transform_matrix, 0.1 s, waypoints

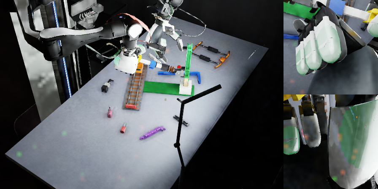R 364 45 175, 20 80 -57, 18 54 82, 45, tips 33 107 74, 35 38 80, 22 75 8, 38 73 -4, 53 71 -16. L 465 161 162, 60 23 -77, -56 -56 -60, 67, tips 23 -119 81, 24 -27 85, 19 -74 16, 36 -73 4, 52 -73 -7. Camera 999 -866 1044, -40 59 -70, 83 56 0
right matrix: -0.963 0.181 0.201 0.364 0.268 0.542 0.796 0.045 0.036 0.821 -0.571 0.175; gripper: 0.045; thumb: 0.033 0.107 0.074; index: 0.035 0.038 0.080; middle: 0.022 0.075 0.008; ring: 0.038 0.073 -0.004; little: 0.053 0.071 -0.016
left matrix: 0.573 -0.563 0.596 0.465 -0.793 -0.565 0.229 0.161 0.207 -0.604 -0.770 0.162; gripper: 0.067; thumb: 0.023 -0.119 0.081; index: 0.024 -0.027 0.085; middle: 0.019 -0.074 0.016; ring: 0.036 -0.073 0.004; little: 0.052 -0.073 -0.007

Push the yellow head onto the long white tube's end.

right matrix: -0.960 0.188 0.209 0.366 0.278 0.539 0.795 0.048 0.037 0.821 -0.570 0.176; gripper: 0.028
left matrix: 0.572 -0.562 0.597 0.465 -0.793 -0.564 0.230 0.161 0.208 -0.605 -0.768 0.162; gripper: 0.072; thumb: 0.024 -0.117 0.081; index: 0.024 -0.028 0.084
